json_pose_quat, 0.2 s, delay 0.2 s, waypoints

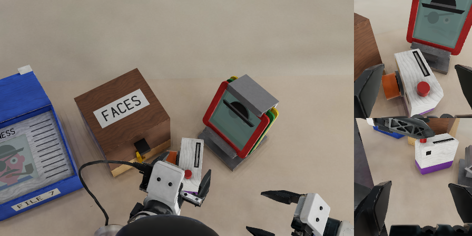R 209 -141 98, 31 90 -31, 94 -34 -3, 66. L 283 -5 111, 88 -35 -32, -37 -93 3, 79. Camera -3 -3 859, 45 3 -89, 7 -100 1
{"right": {"position": [0.209, -0.141, 0.098], "rotation": [0.346, -0.668, -0.459, -0.473], "gripper": 0.066}, "left": {"position": [0.283, -0.005, 0.111], "rotation": [0.120, 0.800, -0.143, 0.570], "gripper": 0.079}}

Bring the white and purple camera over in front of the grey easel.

{"right": {"position": [0.212, -0.149, 0.102], "rotation": [0.339, -0.660, -0.471, -0.477]}, "left": {"position": [0.281, -0.005, 0.105], "rotation": [0.102, 0.805, -0.155, 0.564], "gripper": 0.080}}
